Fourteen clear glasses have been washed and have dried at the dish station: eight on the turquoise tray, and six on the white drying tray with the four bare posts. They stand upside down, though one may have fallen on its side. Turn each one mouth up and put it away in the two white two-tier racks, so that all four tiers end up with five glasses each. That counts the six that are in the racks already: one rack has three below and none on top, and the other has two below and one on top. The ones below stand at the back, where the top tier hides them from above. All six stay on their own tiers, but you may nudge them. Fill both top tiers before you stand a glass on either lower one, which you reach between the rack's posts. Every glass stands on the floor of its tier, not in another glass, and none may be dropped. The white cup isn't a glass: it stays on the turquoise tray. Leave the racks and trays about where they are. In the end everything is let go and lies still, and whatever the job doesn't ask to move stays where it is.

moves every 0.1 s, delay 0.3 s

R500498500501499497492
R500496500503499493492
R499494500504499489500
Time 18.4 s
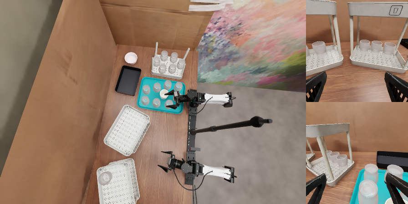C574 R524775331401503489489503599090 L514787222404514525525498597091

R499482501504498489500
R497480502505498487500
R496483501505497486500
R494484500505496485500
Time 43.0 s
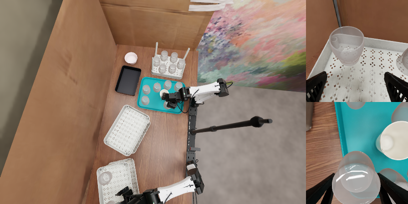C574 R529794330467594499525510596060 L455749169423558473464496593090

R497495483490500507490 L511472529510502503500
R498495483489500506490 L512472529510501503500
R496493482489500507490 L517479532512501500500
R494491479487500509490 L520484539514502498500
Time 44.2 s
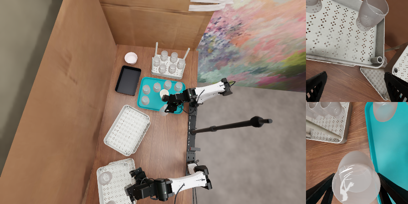C574 R524788319444580477521541589060 L475745200436577503466468588090

R497485480486499508490 L523483541515501495500
R498485480486499508490 L522484540515501495500
R498483480486499508490 L522484540515501494500
R498482480485499509490 L523485541515501493500
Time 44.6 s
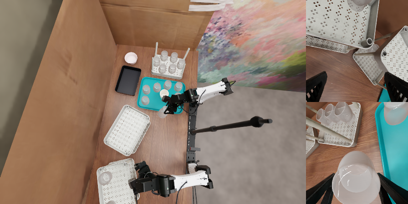C574 R522785314436571470517552584060 L483745211444582514464461584090

R498481481486499508490 L522485540515500493500
R499481481486499508490 L523486540516500492500
R499479482486499509490 L524486540516501492500
R500480484486499509490 L523486538515501492500
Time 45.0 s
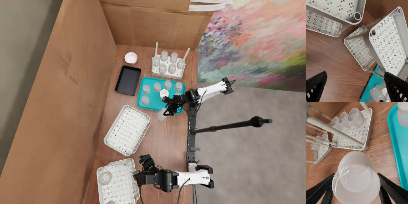C574 R520781310429560462512563577060 L490743223454584527461453580090

R499479486486501509490 L524485539515501491500
R498478487487501509490 L524485540516501490500
R498479489488502508490 L522486536515501491500
R498477491488502509490 L523486536515501489500
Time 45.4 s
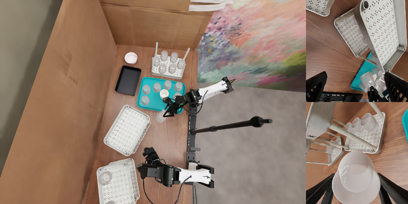C574 R519775306424547456506573568060 L498741235464585540457447574090

R498475490487502510490 L526485538515502488500
R499477491488502509490 L524485535514502489500
R499476491487502509490 L524489535515502486500
R499474491486502509490 L525493536514502484500
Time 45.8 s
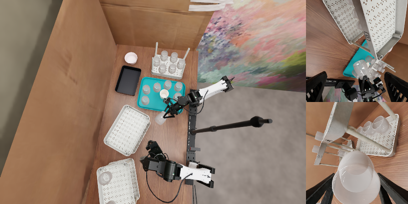C574 R518769302419534451499581558060 L504739246475582552453443567090

R499478494489501508490 L521495530512502485500
R500480495490501507490 L518498528511502486500
R501482495491501507490 L514500526509502487500
R502481495491500507490 L513500526508502489500
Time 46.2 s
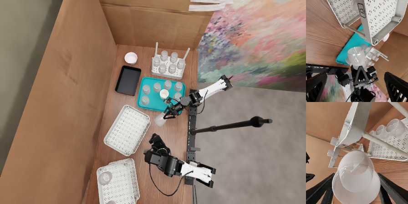C574 R517762298416519449491587548060 L511737256487577563448441562090

R501484496493500506490 L511500523507501490500
R501487497494500505490 L509501517506501491500
R502487497494500505490 L507503513504500493500
R503488497494500504490 L504503512502500496500
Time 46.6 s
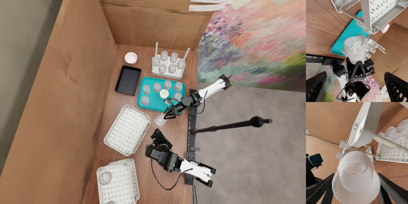C574 R517758297415509448485590540060 L515736263496572570444441558090

R503488497494500504490 L504504511
R503487497494500505490 L503504509
R503486497493500505490 L502505508
R503487497494500505490 L502504507
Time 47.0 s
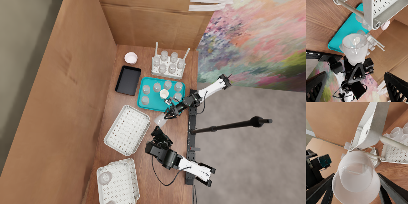C574 R517755296415504448482592535060 L516737267500569572442441556090

R502491498496500503490 L502503505
R502494499497500502490 L502502502
R502495500 L502501501
R502495499
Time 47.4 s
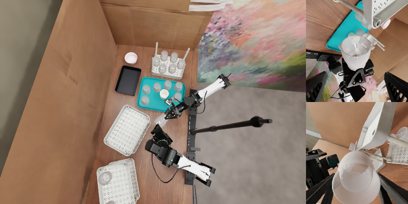C574 R517752295415498448479593531060 L516739270501569573441442556090

R502495499
R502495499
R502496500
R501497500
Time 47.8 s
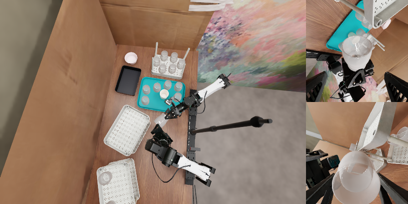C574 R517752295414497448479593530060 L516739270501569573441442556090

R501498500
R501497500
hold
hold
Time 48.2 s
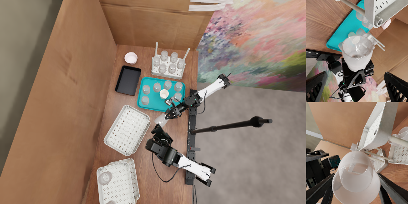C574 R517752295415496448478593529060 L516739270501569572440442556090

hold
hold
L499507507501502499500
L498515515501503498500
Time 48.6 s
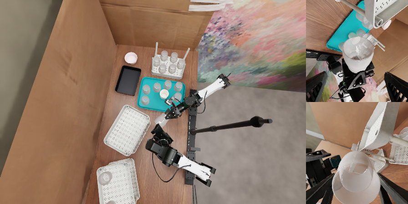C574 R518751295415495448477593528060 L516739270501569572440443556090

L500521520500503498500
L501523522500502497500
L501524521499500497500
L501524521499499497500
L501521518498498497500
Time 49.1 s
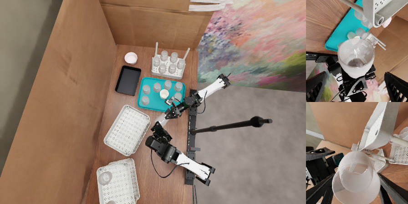C574 R518751295415495448477593528060 L516743275502568573443440557090

L501518516498498497500
L499510509499498498500
L499505503
L498503500499498498488
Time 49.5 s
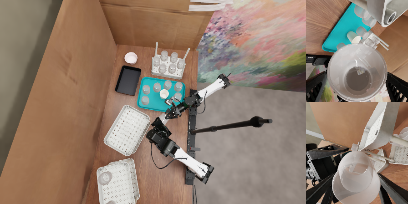C574 R518751295415495448477593528060 L517750282503568573444441557090

L498502500499499499488
L498502500499499499493
L498502500
L498502500
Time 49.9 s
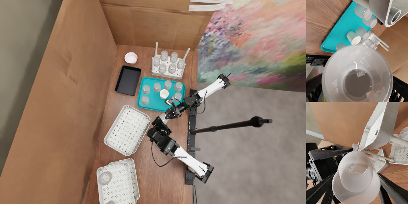C574 R518751295415495448477593528060 L517751284503568573442441557082

L499502500
L499502500499500500474
L499502500500500500474
L500502500499500499483
L500502500499500499483
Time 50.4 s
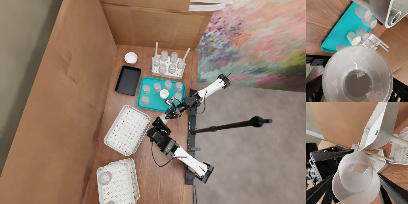C574 R518751295415495448477593528060 L517751284503568573442441557075

L500502500500500499483
R499499501500501501523
R499499501500501501523
R499501501501500500516
R499508499502500497500 L500499502
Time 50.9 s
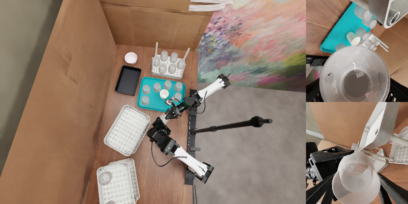C574 R518751295415495448477593528063 L516751284502568573442441557071

R499508498502500498500 L500499502
R499505499 L500498502
R505507502502500498500 L492493497503501501490
R512510506502499497500 L483488492504502502490
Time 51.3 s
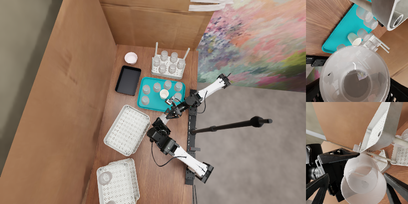C574 R518750295415493448476593527081 L516752284503569572441443557071

R522507512502499499500 L477488480499501508490
R528505516 L474484470495500516490
R520507511 L482482477496500516490
R511506510507499499500 L484481473494500520490
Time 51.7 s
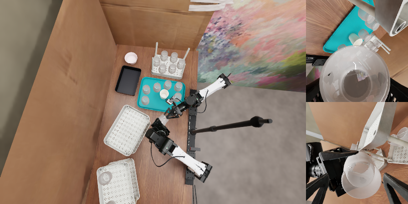C574 R520751297414496449478593529081 L514753282504570571439445558071

R505508511514499496500 L487479466491500522490
R503512512517498493500 L485478457488499525490
R502506510516496494500 L484474454487499528490
R503513509517495491500 L484475452485500528490
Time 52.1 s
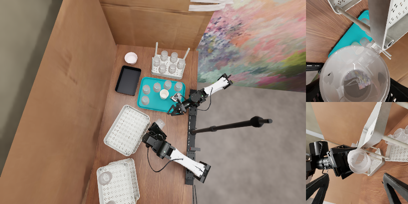C574 R526753302414500449481592533081 L509754274498576565443445561071

R503519509517495489500 L484479451484500526490
R505517510516494489500 L484484450482500524490
R506514512515494490500 L485487448481500523490
R504504506510494495500 L490489461485501517490
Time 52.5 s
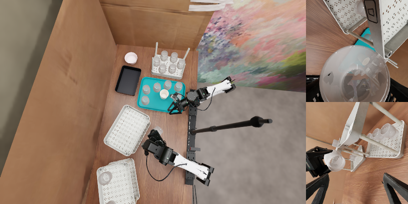C574 R527761307415524453496586551081 L506753262482582554453445569071

R506504506510494495500 L490489461485501517490
R508508511511495492500 L487490458484500517490
R505505509509496494500 L490490464487500515490
R505505511509496494500 L488486462485500517490
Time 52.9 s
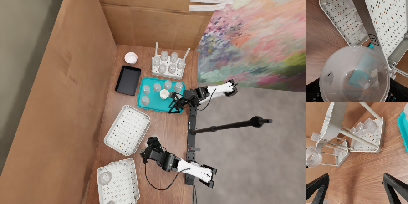C574 R528768312421543456507577564081 L501752250468585542462448576071

R509508514511496492500 L488485459484500518490
R507505511509497494500 L490486464486499516490
R507503514510496494500 L490485460484499516490
R509506520512497492500 L488484457483499517490
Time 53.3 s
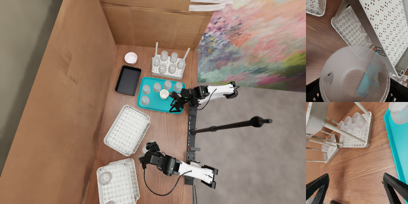C574 R531774317428558461516568572081 L497752240458585532467453582071

R506504516510498494500 L491485463485499514490
R507504518511497494500 L492484460483498514490
R512506525514498491500 L490482458482498516490
R508503521512498494500 L492483464485498514490
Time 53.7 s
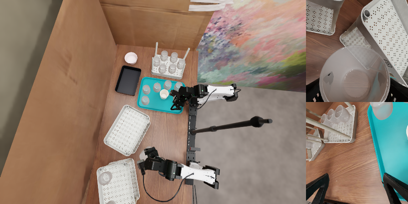C574 R535778322437571469524556579081 L493750230447582522472459587071

R508503522513497493500 L494482461482498514490
R513504526514497490500 L492480458481498515490
R518506531516498487500 L491477452478497517490
R519505533517496487500 L492476449476496517490
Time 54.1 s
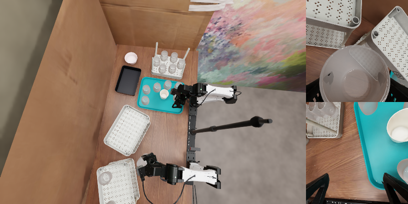C574 R539781328446581476529544585081 L489749221438578511475467591071

R521505533517495486500 L493475452476496516490
R522506532516495486500 L494475456476496515490
R514504523512496490500 L499480467481497510490
R511505521511496492500 L499481471483497508490
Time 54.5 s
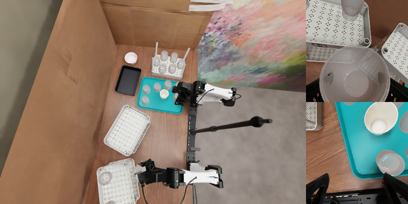C574 R546785336461591488535527590081 L484746210426568499478478595071

R511506520509497492500 L496479473485497509490
R513508519508498490500 L494477473485496510490
R512508515506498491500 L497481476487496507490
R507510510504499493500 L497486480490496505490
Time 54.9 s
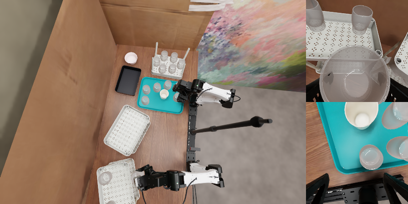C574 R551787343473596498534511593081 L480743201420559489479490597071

R503512506502500496500 L496488483492497504490
R502514504501500497500 L494490485494497503490
R502515502500501497500 L493492487495497501490
R501515502499501497500 L492490488496497502490
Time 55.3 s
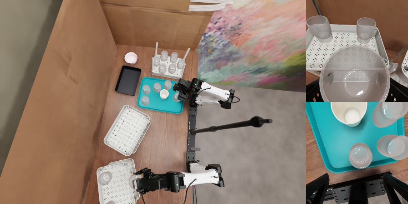C574 R553789347479598504533503595081 L478740197417553484479496598071

R501515501499501497500 L492485488496498504490
R502513501499501497500 L494479488496498505490
R503510500499501497500 L496476490496498506490
R503508500 L498475492496498507490
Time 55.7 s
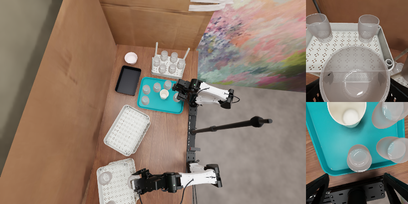C574 R552792348480598505532502595081 L476744196419556484479498598071

R503507500 L499475493496498507490
R503507500 L499475493496498507490
R503507500 L499476492496498506490
R503505500 L500478493496498505490
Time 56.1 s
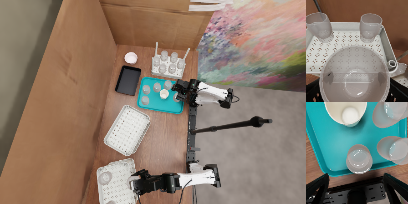C574 R552793348482598504532502595081 L475744195419556483479499598071

R502503501 L501485494497498504490
R501501501 L501493496498498502490
L502497497
L502498498
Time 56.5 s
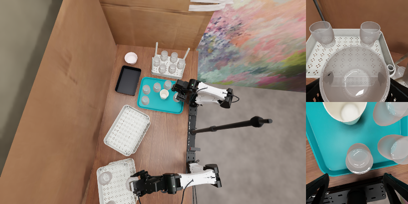C574 R552795348483599503532502595081 L474739194417552482479500598071

L502498499
L502498500
L501498500
L501498500
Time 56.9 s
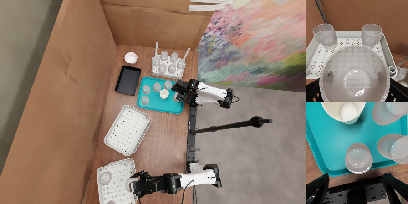C574 R553795348484599503533502594081 L474739193417551480477501597071

L501498501
L501498501
L501498501
L501498501
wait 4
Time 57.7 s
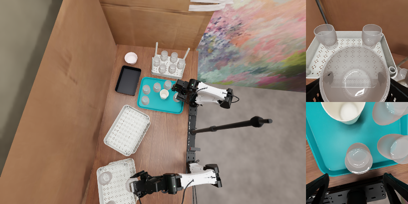C574 R553795348484599503533502594081 L474738193416551480477501597071

hold
R499506500500501500500 L491502496
R499512501499502500500 L482503492500501500490
R500515501 L470509486
R501515501499503499500 L460520483501503498490
R500511500 L464526487501504496490
R500510500 L465531489501505496490
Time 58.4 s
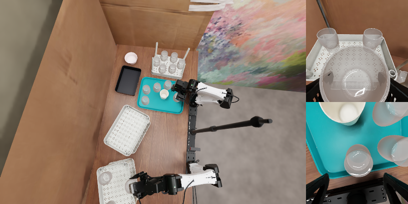C574 R552797349483598504534502594081 L472735191415548478476501597071

R500511500499501499500 L464528489501505498490
R501510500 L467525489501505498490
R501512500 L467530488501504497490
R499513500 L465532488501504497490
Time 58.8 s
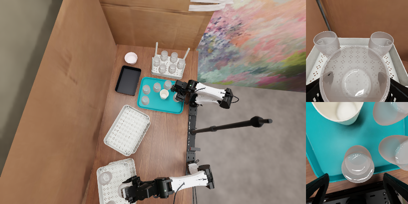C574 R552801349483599504534502594081 L462740186415549478476501597071

R499514499 L471540490501504496490
R500514499 L480550493502504493490
R500510499 L489546498502504493490
R500510499 L494542501502503494490
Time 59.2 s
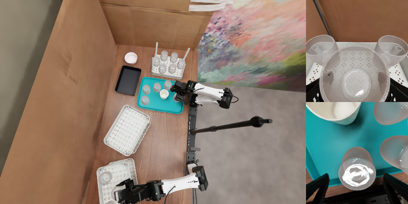C574 R551805350484599504535502594081 L452746181415548479476501597071

R499510499 L496539502502503495490
R500508499500500500500 L496532502502503495490
R500503499 L497525502502503496490
R500500499500500500485 L497523502502503496490
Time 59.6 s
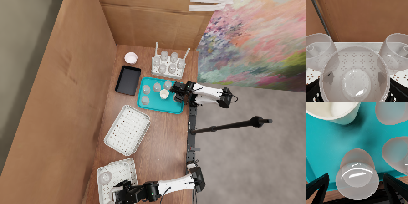C574 R551808350484599504535502594081 L449751179415548479477502597071

R499500499500500500485 L497524502502503495490
R499500499500500501493 L497525502502502495490
L497524502502502495490
L497525502502502495490
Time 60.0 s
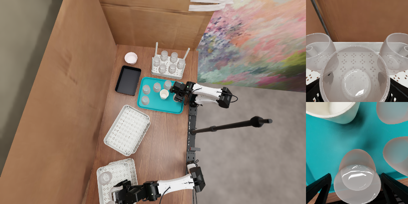C574 R551810350484599503535502594071 L448751179414547479477502597071

L497524501502502495490
R500500499500500500474 L498523502502502495514
R500500499500500500474 L499520501502502496510
R500500499500500500483 L500513501501501498507
R500500499500500501483 L501513500501501497500
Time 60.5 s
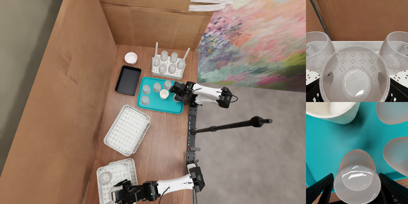C574 R551810350484599504535502594063 L448753179415548480478501597071

R500500499500500500483 L501511500500500497500
L500507500
R497485501500500502490 L511500502
R495470502501500503490 L521492504
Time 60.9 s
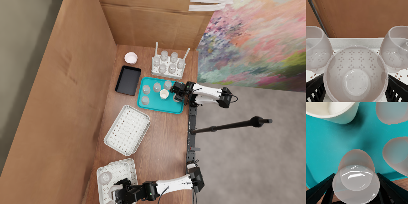C574 R551810350484599504535502594059 L448755179415549482479500598081

R492470503502500504490 L519488504
R483460500501499509490 L523470505499500504500
R483455493498499509490 L528462506500500505500
R484456491497499510490 L528465506500500504500
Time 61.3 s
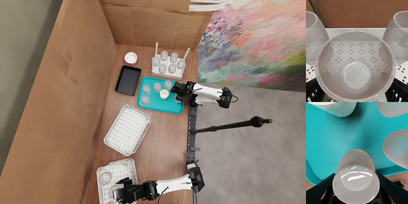C574 R553808349487599503535502593059 L450760180418554482479501598080

R479467487495500513490 L525464516504501504510
R479479482492501513490 L523466526508503503510
R479484478490501513490 L522463534512504503506
R480486482491501512490 L515459532510503506500
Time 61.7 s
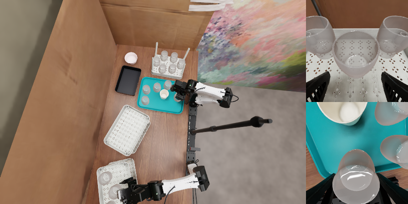C574 R550798348482598502535505594059 L457753181418554483480500598083

R481488478490502513490 L516457536512503505500
R480490473488502513490 L522462538514503502500
R484492473487502511490 L521466535514503502500
R485493472485502510490 L521466537515503502500
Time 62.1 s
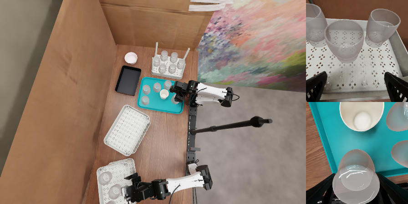C574 R546796343473596495535515593059 L464752188421561490482492598090

R483490472485502512490 L524468540516503500500
R485489474486502512490 L522470537514502500500
R486487473485502511490 L522469537515502500500
R485486472484502511490 L524470538516502498500
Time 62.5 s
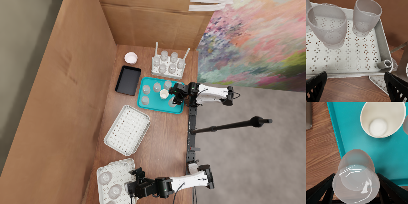C574 R541794336461591486533528590059 L471750198427568501483480597090

R486486474486501510490 L522472535514502499500
R487484473485501511490 L522473538514502498500
R486482472484501511490 L524476540515502496500
R489483476486501510490 L521476535514502497500
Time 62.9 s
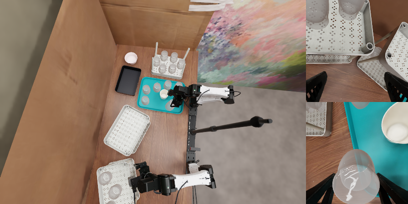C574 R536792329450583477530542585059 L478749208434574513483468593090

R490481476485500509490 L520478536514502496500
R489479475484500511490 L522480539515502493500
R490480477486500510490 L518482536513502494500
R491479477485500509490 L517483536514502493500
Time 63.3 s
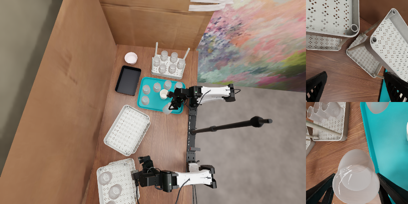C574 R532789323440573468526556579059 L485747219443579525481459589090

R490477478485501510490 L519486538515502490500
R491477481487500509490 L517487534513502492500
R492475483487501509490 L518484536514502492500
R490473483486502511490 L521483538515502490500
